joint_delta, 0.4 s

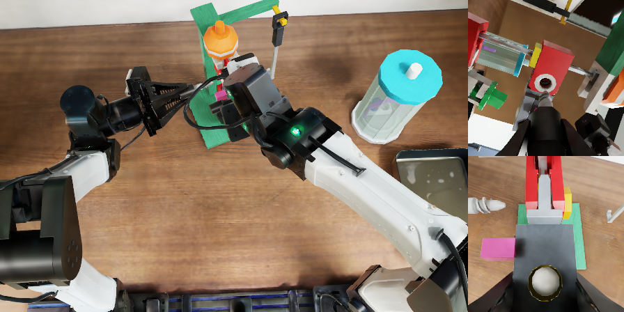R joints 39 87 74 -34 14 15, 357 -14 244, 67 24 -70, 33 -94 0, 38. L joints 0 100 44 58 71 -113, 385 94 244, 34 -94 2, 34 14 93, 22. Camera -1 5 890, 36 0 -93, -4 -100 -1

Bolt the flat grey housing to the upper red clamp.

R500500500501499500462 L483506509496481500478
